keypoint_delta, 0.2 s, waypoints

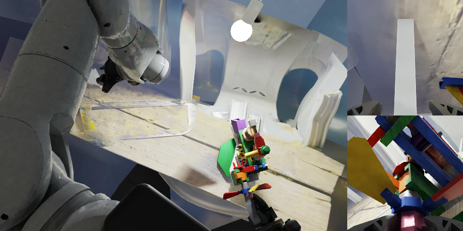R 219 874 56, -39 18 90, 69 70 16, 22. L -240 862 449, -67 71 24, -33 1 -94, 35. Camera 972, 0 94 33, 100 0 0

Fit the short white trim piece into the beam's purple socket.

R501499500515517504483486496 L496529502500501495502500504
